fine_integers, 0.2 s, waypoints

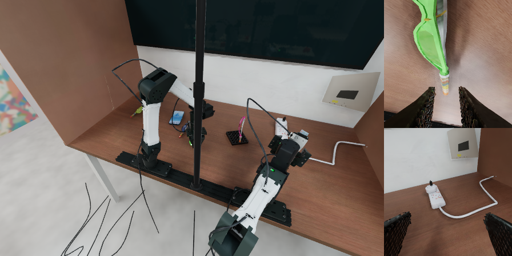R 232 -331 178, 94 -33 -11, -34 -93 -12, 91. L 207 94 36, -18 -11 -98, 51 -86 0, 33. Camera -390 -125 675, 72 29 -63, 38 -93 0
23223,-33120,17818,21848,-5076,19908,9116,20700,9430,3560,29607,8065,-3060,3298

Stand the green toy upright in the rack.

23224,-33117,17798,21859,-5076,19901,9120,20687,9717,2578,29560,8459,-3069,3228
